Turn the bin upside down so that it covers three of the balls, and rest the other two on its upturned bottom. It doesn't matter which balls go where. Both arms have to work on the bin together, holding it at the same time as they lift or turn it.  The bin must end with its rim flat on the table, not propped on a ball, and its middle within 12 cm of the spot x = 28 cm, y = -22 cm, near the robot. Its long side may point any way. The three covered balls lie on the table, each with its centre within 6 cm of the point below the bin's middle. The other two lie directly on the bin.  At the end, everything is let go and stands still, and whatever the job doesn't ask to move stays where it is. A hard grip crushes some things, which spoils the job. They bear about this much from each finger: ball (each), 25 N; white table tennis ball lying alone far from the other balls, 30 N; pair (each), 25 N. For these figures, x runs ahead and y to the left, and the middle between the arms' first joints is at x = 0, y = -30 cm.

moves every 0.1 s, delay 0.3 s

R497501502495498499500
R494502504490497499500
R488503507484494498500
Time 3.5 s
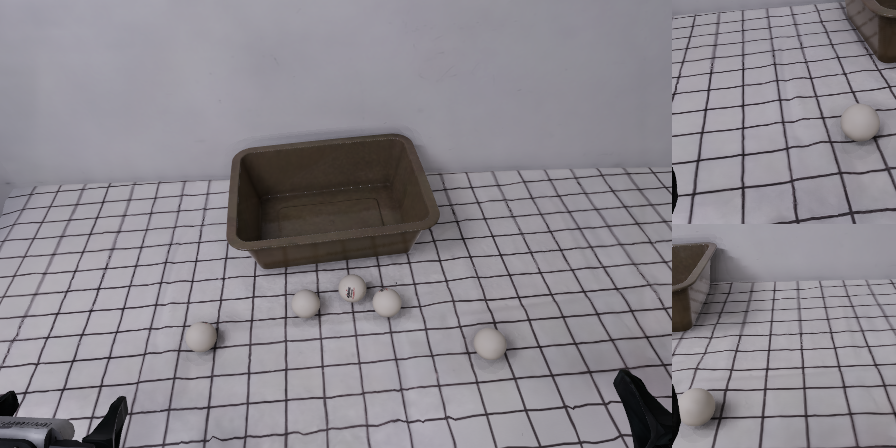C546 R574598296491526596600504509101 L432604294500541591600508497101

R484501510482492497500
R479502513480490496500
R476503515480489496500
R472505517480488495500
R469507519481487494500
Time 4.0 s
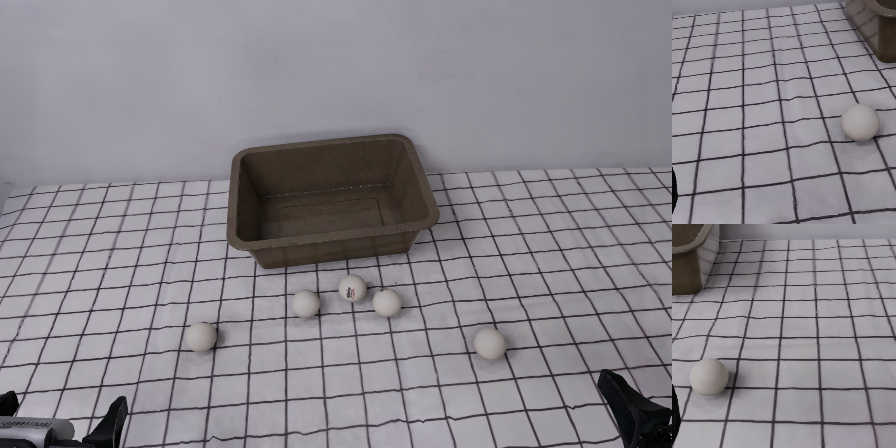C546 R571601298485544589599505514101 L432604294500541591600508497101

R466508522483487494500
R465508523484487493500
R472506519488490494500
R472506520491490495495
R469508521492490495495
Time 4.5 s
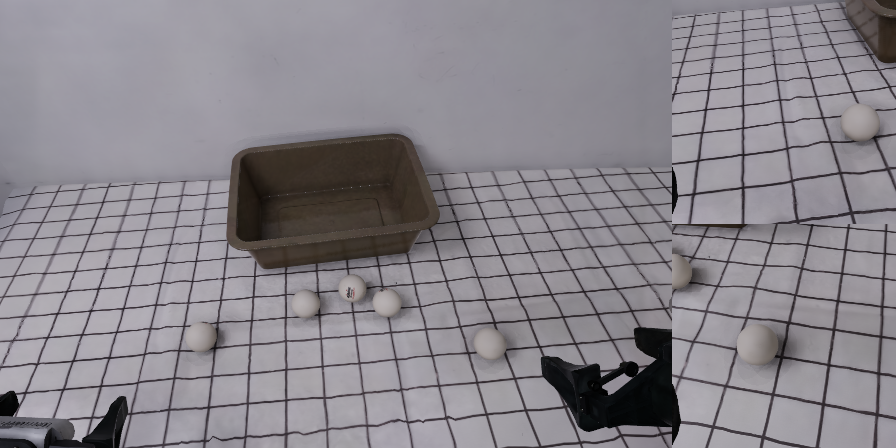C546 R558604305475568569595505530101 L432604294500541591600508497101

R465509523491489494495
R474505517494493496500
R474506517495493496495
R471507519496493496495
R466509523495492496495
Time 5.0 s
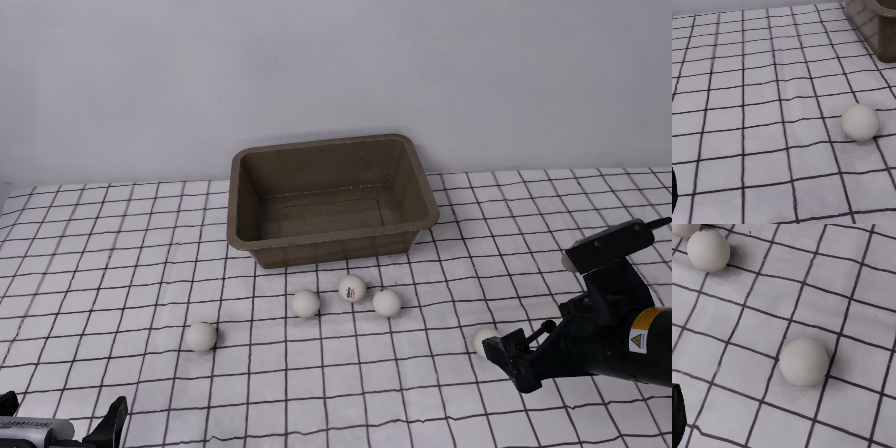C546 R546608313471579554591504542095 L432604294500541591600508497101

R475506518497494497495
R475506518497494497495
R471508519498494497495
R465509523497493497495
R474506517498495498495
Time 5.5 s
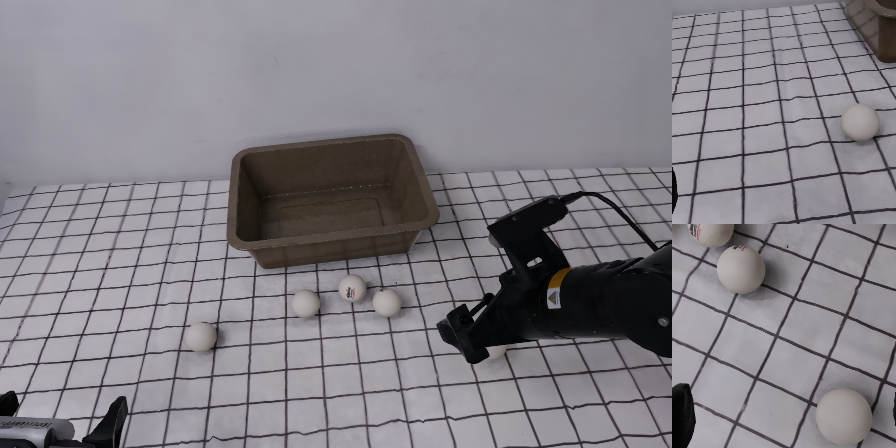C546 R535611320470584546587504549086 L432604294500541591600508497101

R474506517499495498495
R471508519499495498495
R465510523499494498495
R474507517500496499495
R476508516500496499495
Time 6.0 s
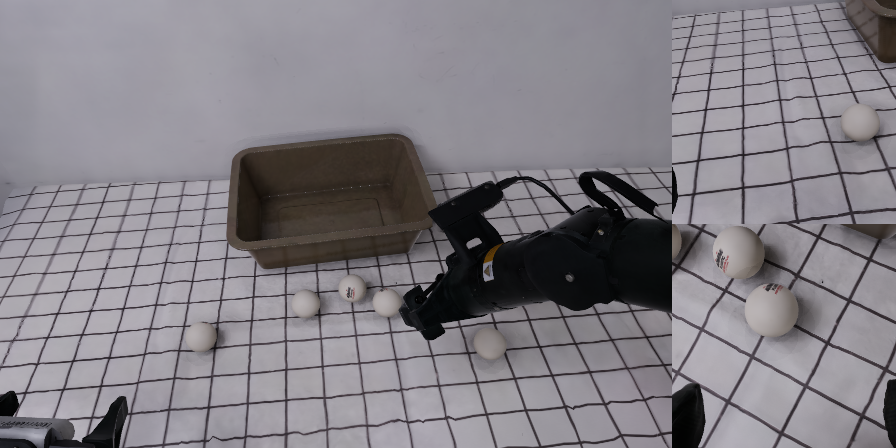C546 R524614328470586541584503555077 L432604294500541591600508497101

R476509516500496499495
R475510518500496498495
R478509515500496498495
R483508512500497498500
R490505508
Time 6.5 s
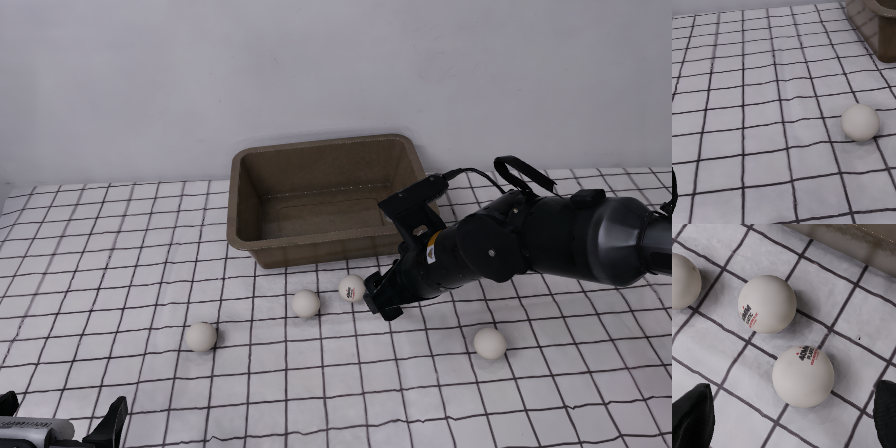C546 R513618335468587539581503559068 L432604294500541591600508497101

R493506506
R494506505
R494507506
R494507506500498499500
R494506507
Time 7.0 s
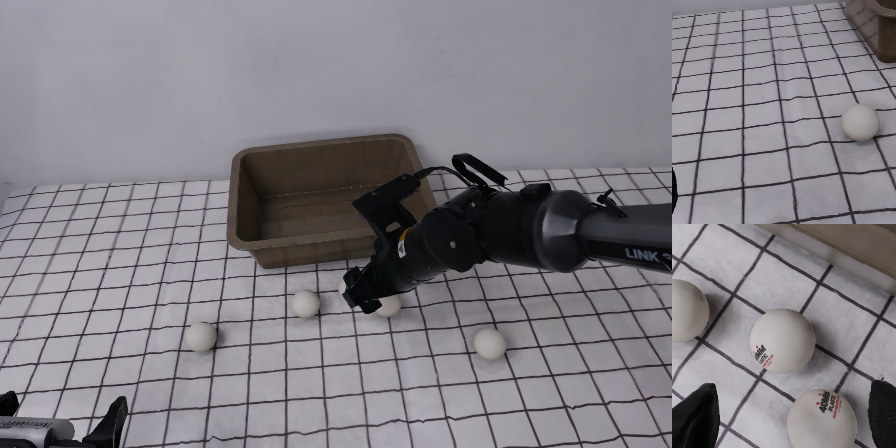C546 R508622339468587537580503561064 L432604294500541591600508497101

R494505507
R495505506500499499500
R496503505
R497500503
R498500502
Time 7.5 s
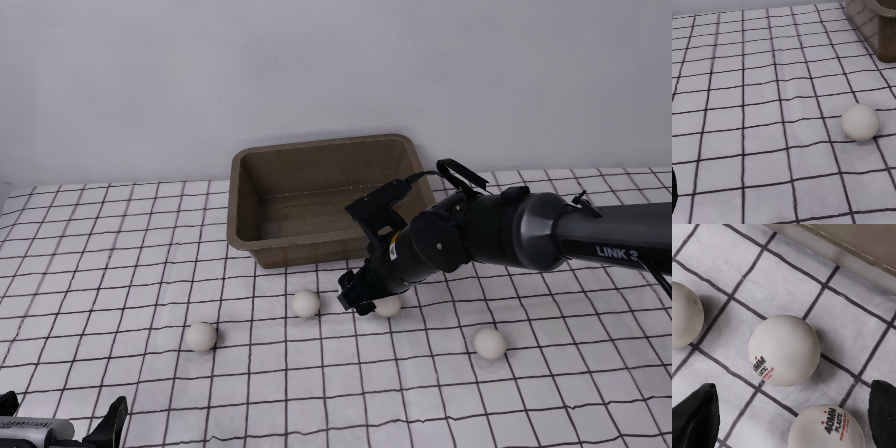C546 R506625341469588536579502561064 L432604294500541591600508497101

hold
R498499501
hold
hold
hold
hold
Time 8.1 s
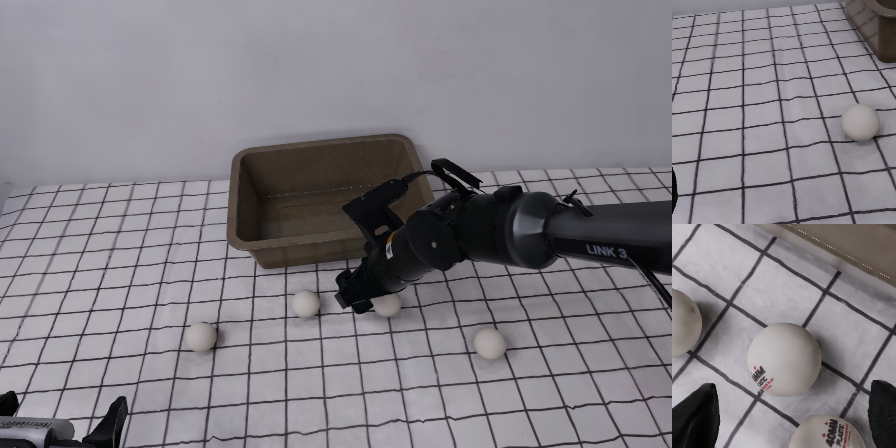C546 R505625341469588536579502562064 L432604294500541591600508497101

hold
R496507503
R493513505
R493512505
R493511506
R493508507
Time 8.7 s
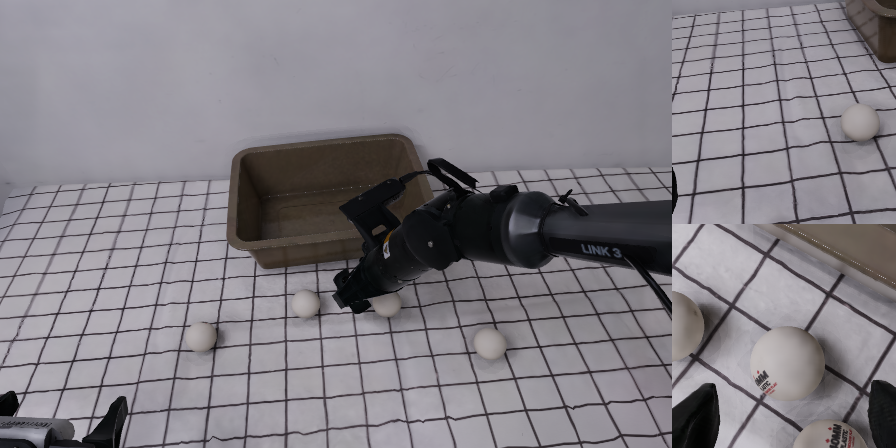C546 R504627342470588536579502562064 L432604294500541591600508497101

R494507508
R494506507
R495506507
R496503506
R496503506502500502495
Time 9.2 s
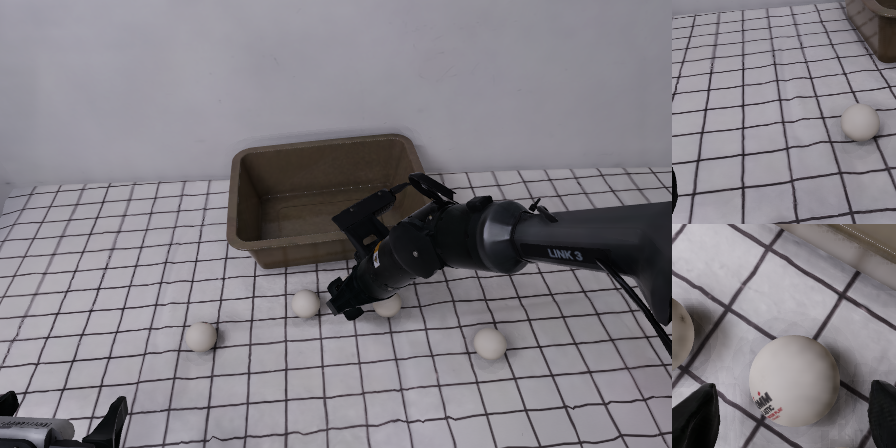C546 R503632343471589535578502562064 L432604294500541591600508497101

R495503506502500502495
R496503506
R497501505501501501495
R498499504501501501495
R498498503501501501495
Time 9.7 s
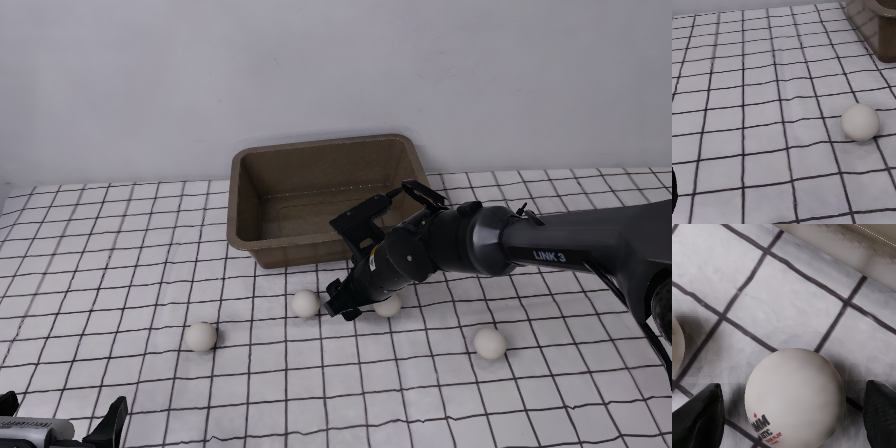C546 R502635344470589535578502562060 L432604294500541591600508497101

R499498502501500501495
R499499501501500501495
R499499501501500501495
R499499501501500501495
R500499501501500501495
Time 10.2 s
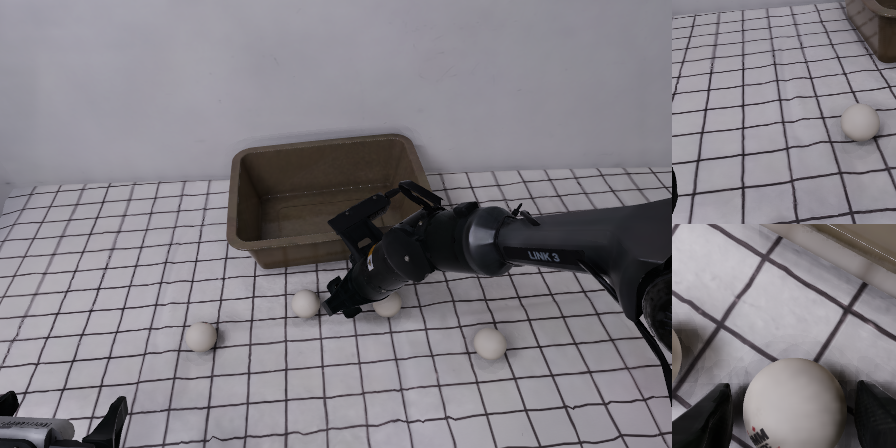C546 R501635345470589535579502562051 L432604294500541591600508497101

R500500500500500500495
R500500500500500500495
R501500499500500500495
R501501499500500500495
R501501499500500500495
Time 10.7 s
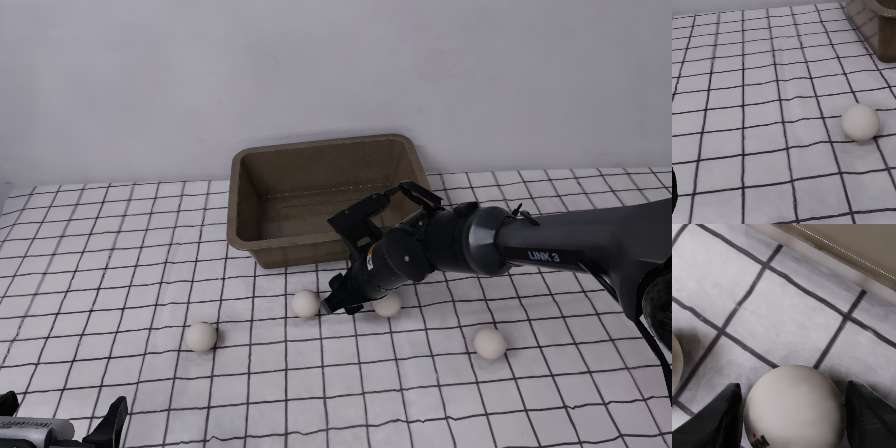C546 R501635345469588536579502562042 L432604294500541591600508497101

R501501499500500500495
R501501499500500500495
R501501499500500500507
hold
hold
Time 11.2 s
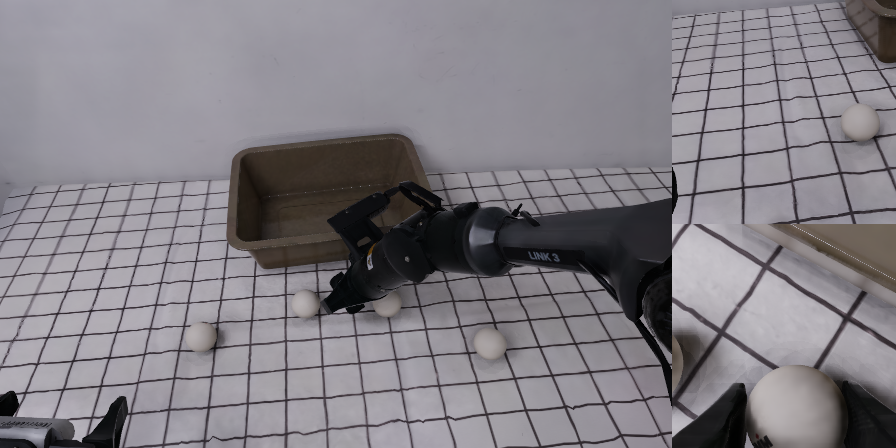C546 R501635346469588537579502562039 L432604294500541591600508497101

hold
R502485496499500499500
R503469493498500499500
R496466481495497496500
R486467473493493494500
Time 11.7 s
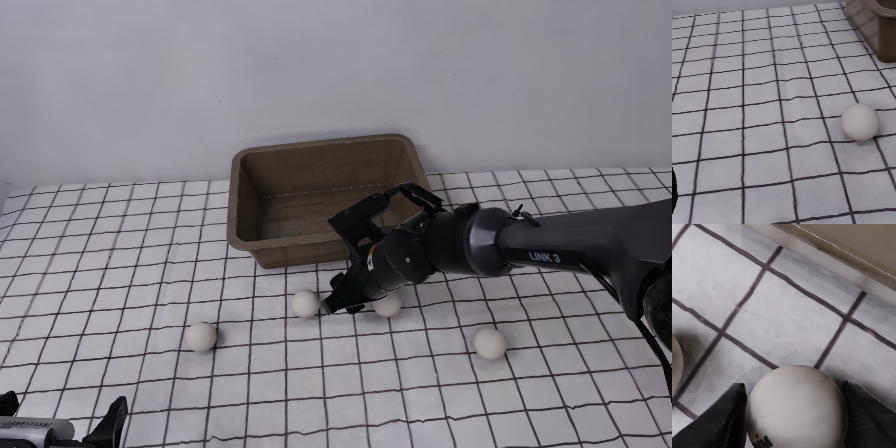C546 R501635345469588537579502562039 L432604294500541591600508497101

R480473470492492494500
R483491476491493492500
R487505483491495491500
R490513489491497491500
R494517494492498493500
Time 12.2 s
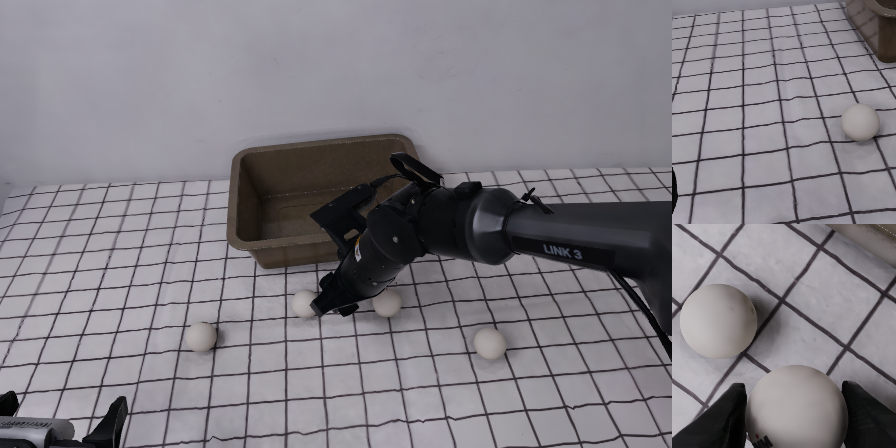C546 R498626337473593527575502566039 L432604294500541591600508497101

R497515498495499495500
R498512501497500497500
R498509502497500497500
R497507502498500498500
R498504501
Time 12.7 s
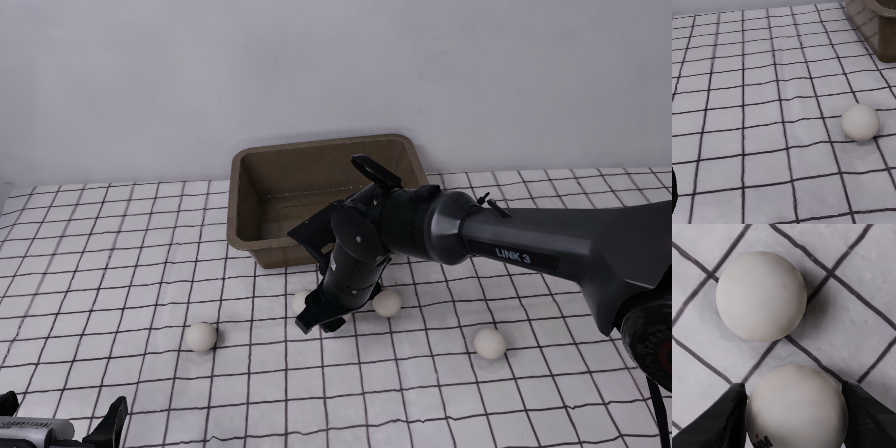C546 R495631333482597516572502569039 L432604294500541591600508497101

R498504501499500499500
R497505502
R497506502499500499500
R497504502499500499514
R497501502499500500506
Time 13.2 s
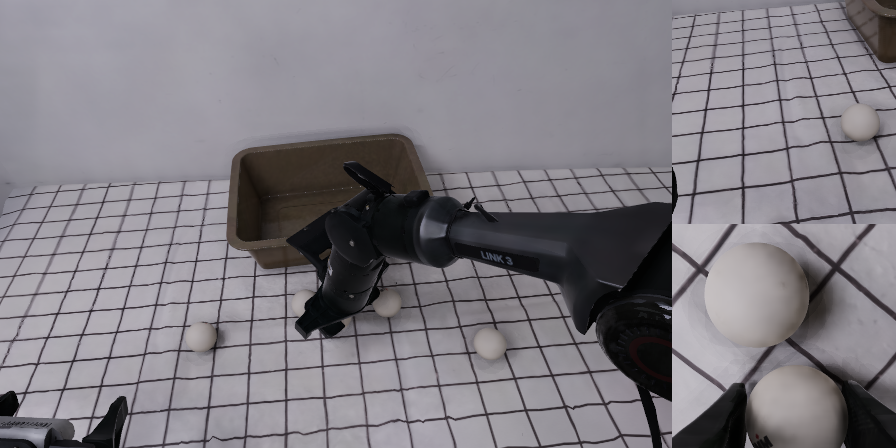C546 R495634332484598514572502569039 L432604294500541591600508497101

R498500501
R498499501
R498498502
R498498502
R499498501
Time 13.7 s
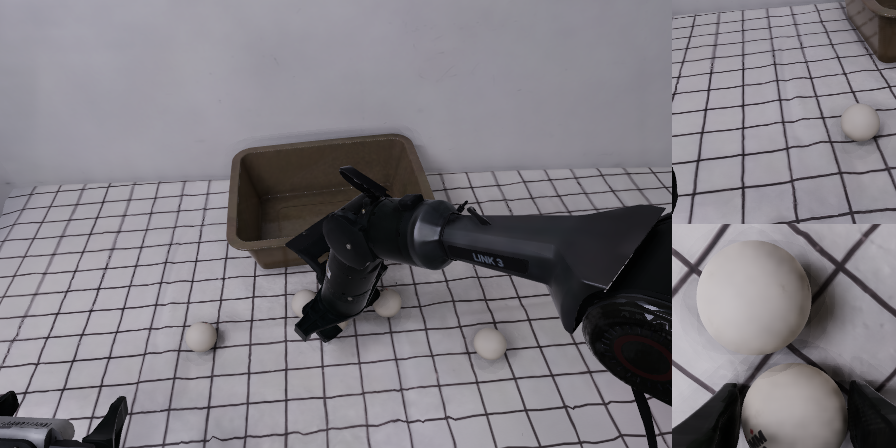C546 R495636333485598513572502569045 L432604294500541591600508497101

R499499500500500500513
R499500500500500500513
R500500500500500500507
hold
hold
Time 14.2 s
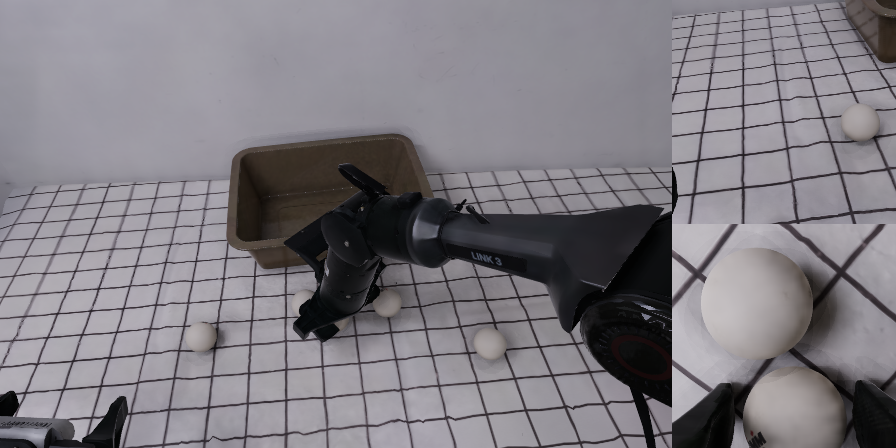C546 R495635333485598513572502569054 L432604294500541591600508497101

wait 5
R500492500503500500500 L502501501495500499500
R501485499505500501500 L503501502490501497500
R502482500510500500500 L507501505483502495500
R502481501515499500500 L510500507480502493500
R503482503518498500500 L514501510478502492500
R504483503519498501500 L516502511477502491500
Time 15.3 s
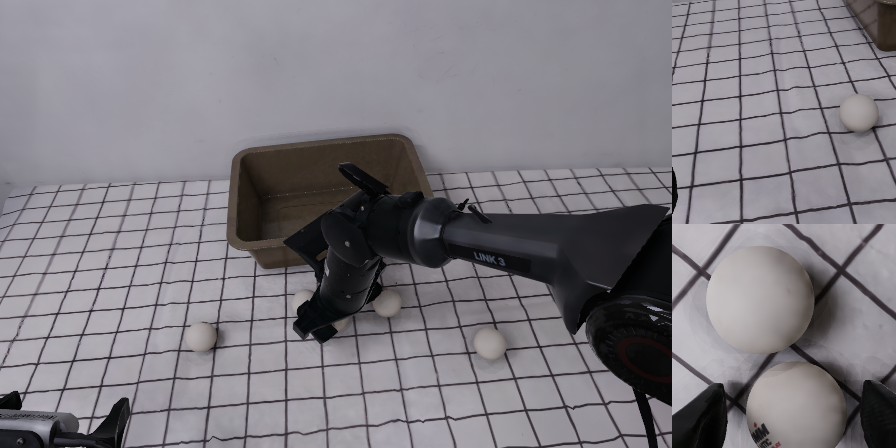C546 R495634332485598514572501570057 L433605294501547588600507495101

R507484503519497502500 L520503514477501490500
R509484503519497503500 L522504516477501491500
R512485503518495505500 L526505519476499492500
R514486502517494506500 L529506522476498493500
R516487501514492509500 L532506524477495494500
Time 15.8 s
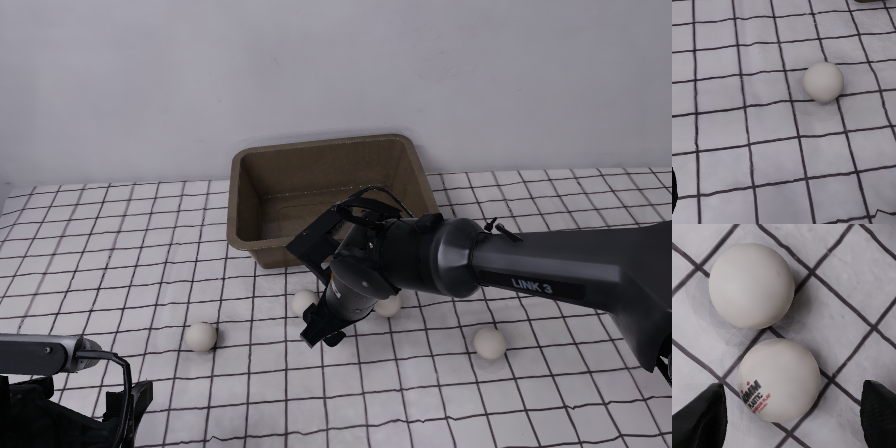C546 R498628332485593535570485570057 L439606299510571570599494491101

R517488501511491511500 L533506525479494495500
R513490501507493510500 L526505520484494496500
R514492501505494510500 L526506520486492497495
R515493499503494510500 L529507522486490498495
R516494498503493511500 L531506524487489499495
